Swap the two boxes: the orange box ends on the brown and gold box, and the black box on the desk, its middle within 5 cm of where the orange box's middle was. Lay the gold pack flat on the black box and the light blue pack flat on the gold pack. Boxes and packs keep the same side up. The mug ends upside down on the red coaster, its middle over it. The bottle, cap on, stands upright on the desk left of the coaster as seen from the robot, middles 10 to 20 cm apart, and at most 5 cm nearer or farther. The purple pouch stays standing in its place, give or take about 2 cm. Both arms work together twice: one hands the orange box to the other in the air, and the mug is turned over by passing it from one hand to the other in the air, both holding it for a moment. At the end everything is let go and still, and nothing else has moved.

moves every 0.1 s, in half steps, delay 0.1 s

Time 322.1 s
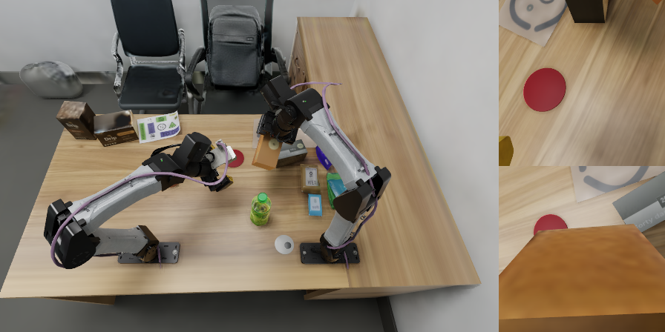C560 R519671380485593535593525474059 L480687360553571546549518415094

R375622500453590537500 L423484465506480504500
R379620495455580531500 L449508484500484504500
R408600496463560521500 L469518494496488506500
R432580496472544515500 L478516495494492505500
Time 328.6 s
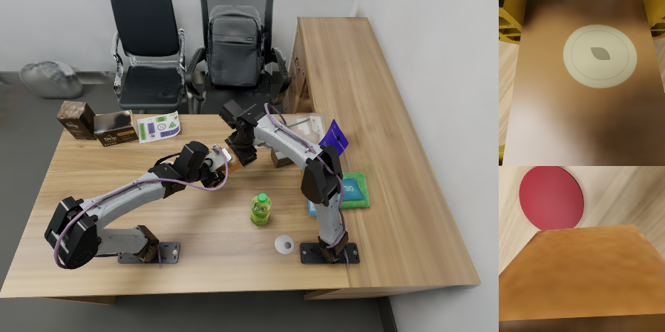C560 R493700379481597512558521421058 L479699368549568554558521421057

L500498500500500500505
hold
hold
hold
hold
L501496502
L501496502
hold
L501496502
L501496502
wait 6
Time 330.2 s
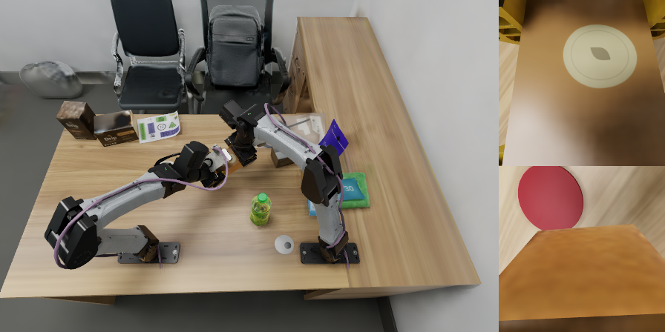C560 R493700379481597512558521421058 L479700368549569554558521421057

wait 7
R499496503501500502537 L503498501
R495494502502500504537 L504498500504500498500
R493494503502500504523 L504500500
R492492501 L505500498
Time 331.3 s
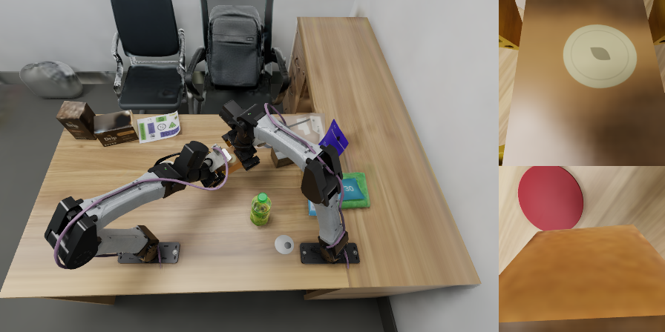C560 R493700379481597512558521421094 L479699368549568554558521421057

R497490497 L501500497502502499500
R501490493498498501500 L500500496
R509476487497498499500 L497498493
R517462479494498496500 L495496489
R521432477495498498500 L492494486500502500500
R522408477497498499500 L489494481
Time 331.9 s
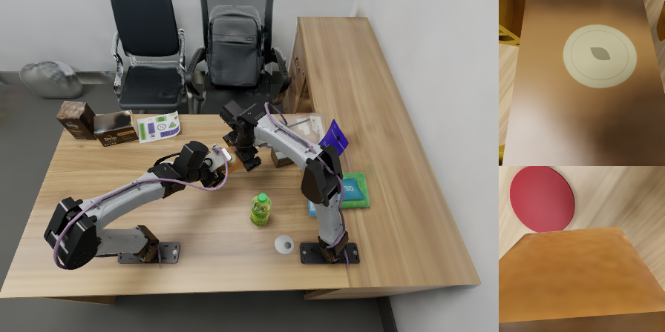C560 R495697377483598510559518421094 L478699368549568554558521421057

R523400487505488502500 L477492482
R525406493511480504500 L466488487497502499500
R556438492514464498495 L436488505498494495500
R585464490519452494495 L415492521497490493500
